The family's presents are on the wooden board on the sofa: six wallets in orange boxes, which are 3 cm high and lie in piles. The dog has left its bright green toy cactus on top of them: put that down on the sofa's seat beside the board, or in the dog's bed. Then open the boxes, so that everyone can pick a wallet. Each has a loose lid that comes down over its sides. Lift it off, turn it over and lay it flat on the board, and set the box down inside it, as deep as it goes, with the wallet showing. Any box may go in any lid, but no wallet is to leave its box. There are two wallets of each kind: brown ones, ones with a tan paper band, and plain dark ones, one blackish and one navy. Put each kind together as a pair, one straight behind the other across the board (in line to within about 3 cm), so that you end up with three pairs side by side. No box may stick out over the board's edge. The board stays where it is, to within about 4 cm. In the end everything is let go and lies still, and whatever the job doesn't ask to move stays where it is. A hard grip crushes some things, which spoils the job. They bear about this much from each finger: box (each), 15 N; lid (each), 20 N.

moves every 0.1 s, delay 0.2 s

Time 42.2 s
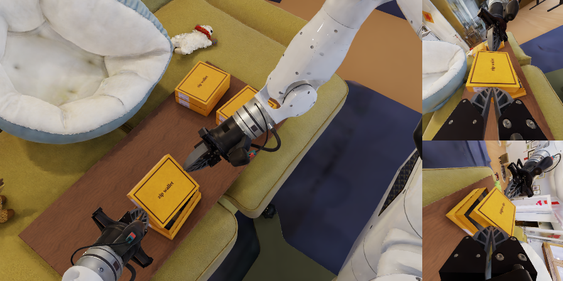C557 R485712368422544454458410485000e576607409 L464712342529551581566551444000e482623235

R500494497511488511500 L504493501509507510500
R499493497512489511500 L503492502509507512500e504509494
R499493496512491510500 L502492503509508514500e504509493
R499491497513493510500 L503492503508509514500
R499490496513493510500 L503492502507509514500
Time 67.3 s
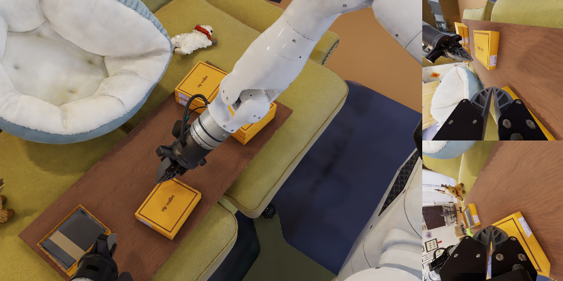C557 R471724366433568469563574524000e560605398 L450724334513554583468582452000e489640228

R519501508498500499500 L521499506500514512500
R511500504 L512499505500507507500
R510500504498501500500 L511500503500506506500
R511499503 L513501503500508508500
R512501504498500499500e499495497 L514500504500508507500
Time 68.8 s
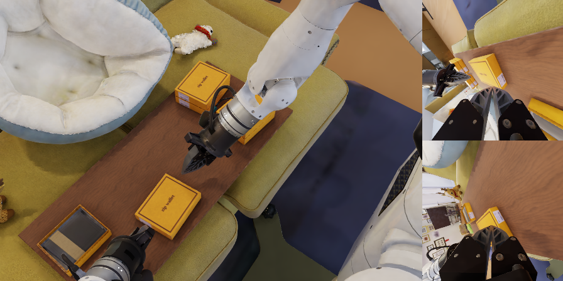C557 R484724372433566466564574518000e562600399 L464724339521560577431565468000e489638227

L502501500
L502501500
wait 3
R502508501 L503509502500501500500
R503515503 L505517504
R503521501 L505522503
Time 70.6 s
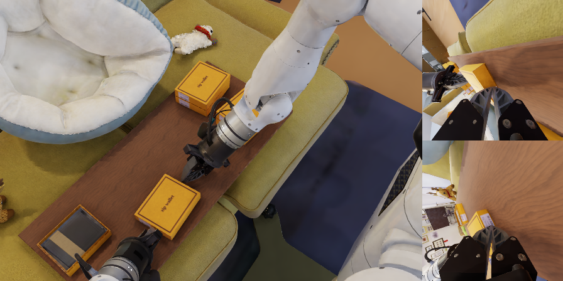C557 R483734371433566466565574518000e557608396 L466735342521561576431564468000e488643232

R499485495 L504483504
R498478496 L503477505
R498477496 L503475505
R498482496495505498500 L503480505500498495500
R499487496490509496500 L503484505499495491500
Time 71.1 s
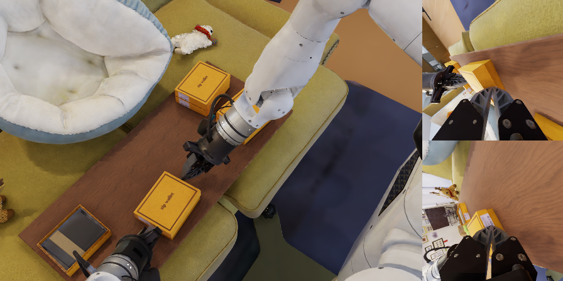C557 R483728370434567466565574518000e558604397 L466729341521561576431564467000e488641230

R499490494487510495500 L502488505499492489500
R498491495486511495500 L502490505499491487500
R498491495485510495500 L504491504499491486500
R499491494484509495500 L503491504499491485500
R498491495484509495500 L503491504499491485500
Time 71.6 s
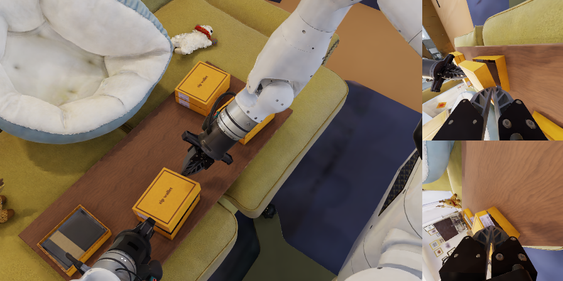C557 R483724370434566465573567489000e562601400 L466724342522560577451575455000e489639229

R498492495484509495500 L502491504499491485500
R498491495483508495500 L503491503500491484500
R498491495483507495500 L503491503500490484500
R497491496483507495500 L503492503500491483500
R498492496483507495500 L504491503500492483500
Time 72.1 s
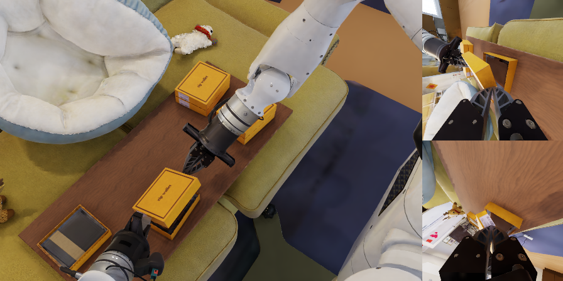C557 R483721370435562457576551459000e567604404 L466721342523556580483583447000e489639228

R498491496483507495500 L502492504499491483500
R499491496483506494500 L504492504499492483500
R498491496484506494500 L504491503500493483500
R497491497484506494500 L503491503500493483500
R498490496483506494500 L503492503499493483500
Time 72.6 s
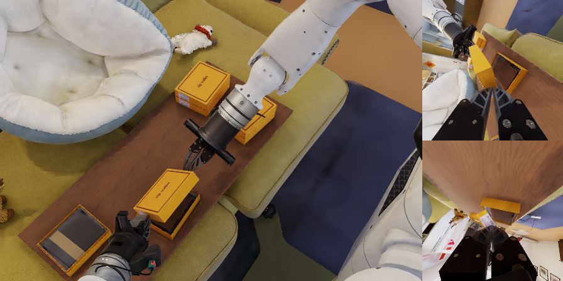C557 R484718370436556448573525437000e571608407 L466718342526550583519581445000e489639228

R498490497484506494500 L503492503498493483500
R499492497484507493500 L503491504498493483500
R498491497484507492500 L502491504498493483500
R499491496485507491500 L502491503497493483500
R498489496486508491500 L502491503496493483500
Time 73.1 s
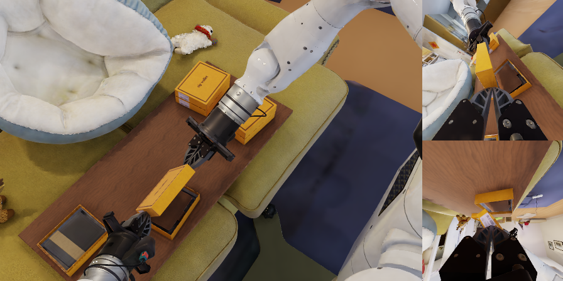C557 R484715370436550441565494424000e576612410 L466715342528545585551568447000e488638228

R498489495487508491500 L502490503496494484500
R499489495487509491500 L502490503496494484500
R498488495487509491500 L501490503496493485500e502502498
R499488494487508490500 L501491502496494485500e502502498
R498489495487508490500 L502490502496494484500
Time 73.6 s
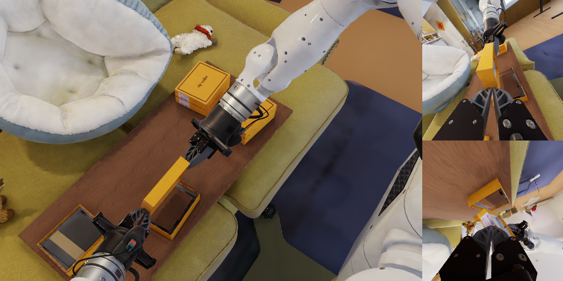C557 R484712369435548441547465419000e580613412 L465712342530544584575543450000e488637228

R498488494487509491500 L501491502495493484500
R498492494487509491500 L500493503495493485500
R498496494487508490500 L500497502495494485500
R499501494487508490500 L500500503496494485500
R499503495487509490500e507510503 L501503504496493485500
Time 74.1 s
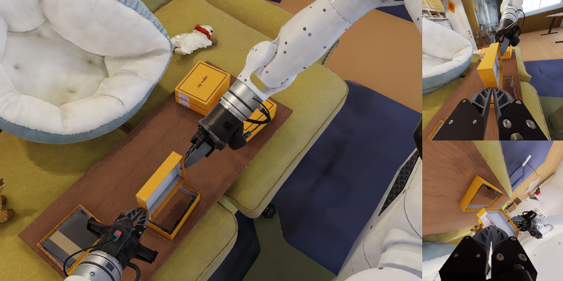C557 R483709369434548442523439424000e583613413 L465710342532544584590513459000e488637228

R500504495487509490500e507510503 L503505504495493484500
R499502495487509491500 L503506503494494484500
R500503495487509490500 L503505504495494485500
R500503495487509490500 L502504504495494485500
R499501495492505495500 L503502503497497491500
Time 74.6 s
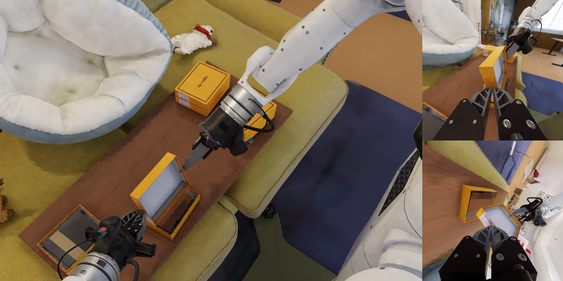C557 R483713369433548443496422438000e585616414 L464713342532544584595483472000e487638230

R499498495 L503499504
R499497496 L503498504
R499496496 L504498504
R499496496 L504498504
R499496496 L504498504
R499497496 L504498503
R499497496 L504498503
R494497501495502497500 L498498507499498494500
R489497505490505493500 L493498512497495488500
R483497508488507491500 L487497515495493486500
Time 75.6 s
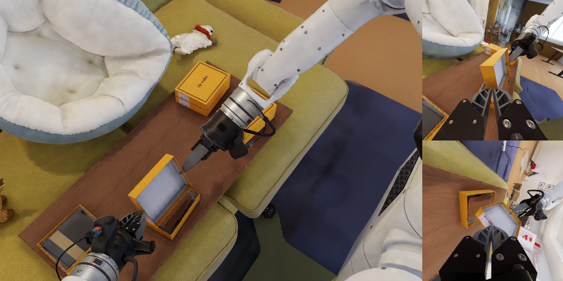C557 R483714369433548443486417446000e585618414 L463714342533544583593472478000e487639233

R482498509488508490500 L485497516495492485500
R481498509488508491500 L484496517495492485500
R482499509487508491500 L485498517495492485500
R483501509487509490500 L485498517494492486500
R483502509488509489500 L485500517492491487500
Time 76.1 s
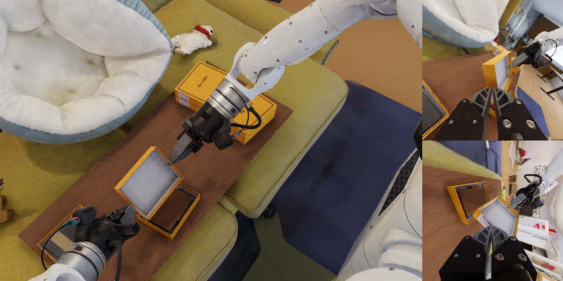C557 R475714375433547443463412470000e580620412 L455715348533544583583445497000e484642240

R483503508490509489500 L485500517491489490500
R484503508491509489500 L487500515489489492500
R486504506492508490500e493508496 L490500514488490493500
R486505507493508490500e494509496 L490500515489489494500
R488506505492509490500 L492501514489489495500e500503506
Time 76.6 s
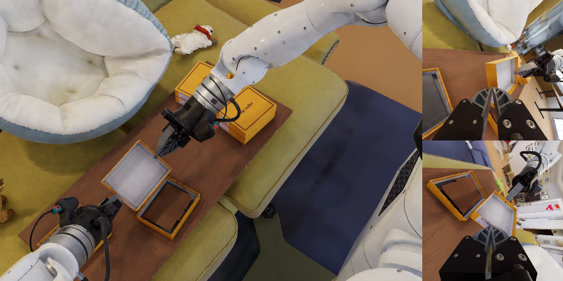C557 R467716380434552446442419494000e575623409 L448718354526556579569433526000e482643247

R488506504492509491500 L493503513488489495500
R490508504493509491500 L495504513489488495500
R491509504493509491500 L496505512489488495500
R492510502492509491500 L498507511490487493500
R493512502492509491500 L498508511491487493500
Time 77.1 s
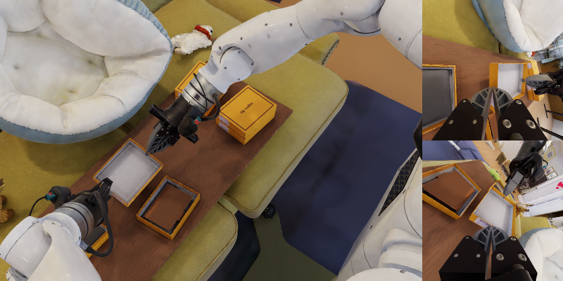C557 R462720384434557450429432516000e571627407 L442722358514573567553437557000e482643251

R494512500492509492500 L499509509492486492500e497497514
R495512499492509493500 L499509508493485492500e497496513
R496511496492508493500 L501510505494486492500
R497511497492507493500 L502511506496486490500
R497512496494505496500 L503513505498489492500
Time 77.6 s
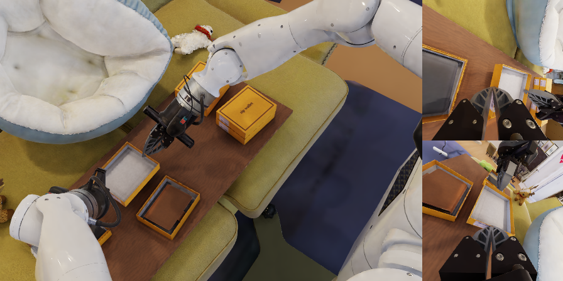C557 R459727386435561454424447538000e568632404 L440728360507581558526442578000e481644257

R498514496496503498500 L503514505500493495500
R499515495497501499500 L504514504501497497500
R499514495 L504513504
R500507497 L501508500
R502501499 L499503497
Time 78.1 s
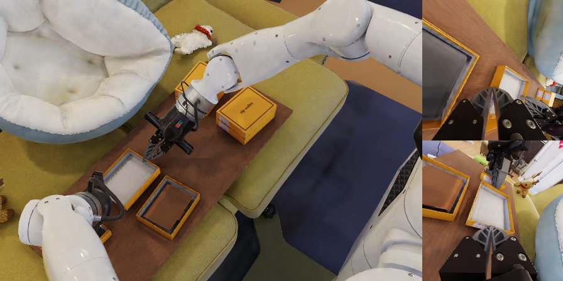C557 R459735387435561454424454545000e566637402 L440735360506582557512443581000e482647260

R503499501 L497500496
R504499504 L496500495
R504495504 L495496494
R503491504 L494492494
R502485504e510492509 L495484496
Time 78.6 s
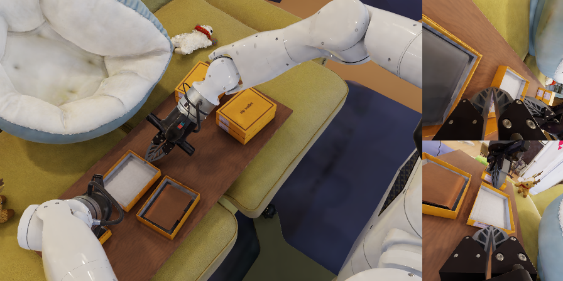C557 R460735387435560453424454546000e567638402 L439735359508581558512442580000e482647260

R502481504e512489511 L496479497
R499485502 L496486499
R499493501 L496495499
L497499498
R501500502 L497500498
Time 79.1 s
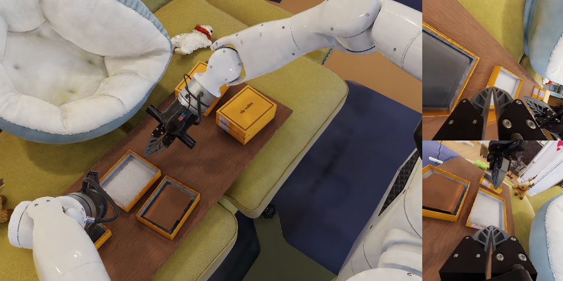C557 R461729388435560453424454546000e570635405 L439729358508581558512442580000e481645258

R501500502 L497500498
R501500502 L498499498
L498499499
hold
hold
hold
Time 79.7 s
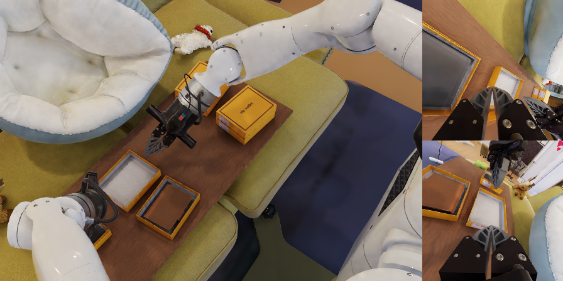C557 R461728388435560453424454545000e571633406 L438729358507581558512442581000e481644256

hold
R503492498 L504491498501501501500
R506484496501500500500 L508482495501502502500
R511483491 L515484488502503502500
R517487485501500501500 L522490484502503503500
R521494482 L526498479501503503500
R521496481501500501500 L528501480502504502500
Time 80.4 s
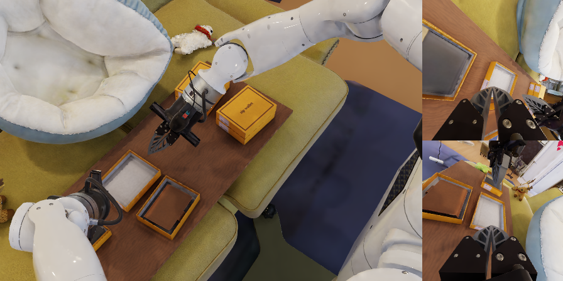C557 R466723385435561455424453545000e576629409 L443723354506580560516440579000e482642248

R522499482e523497509 L528502480502503502500
R523499481e523499508 L528503479501503502500
R519498482500500501500 L527502481501503502500
R516498485 L522503484501502502500
R513498488 L519503486501502501500
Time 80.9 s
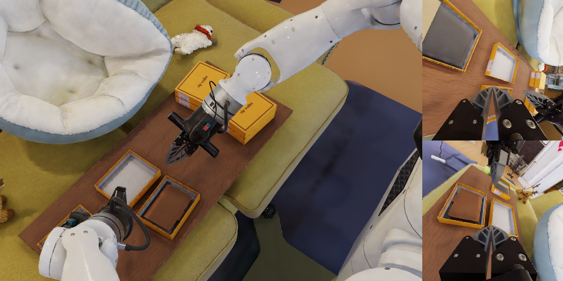C557 R477723376434561456425451544000e587625414 L457722345505578563523438575000e486639233

R507499494 L511503491
R506499495 L509503492500501501500
R506500495501501501500 L509502493
R506500494 L510502492500502500500
R506499494 L508502494
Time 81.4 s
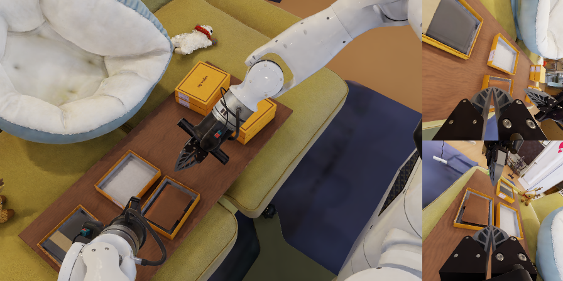C557 R481723374434561457425450544000e590624415 L462723341505577564526438574000e489637227

R505499497 L508502494
R505500496 L508502494500501501500
R505500496 L508502493
R503500497 L507503494
L504502497
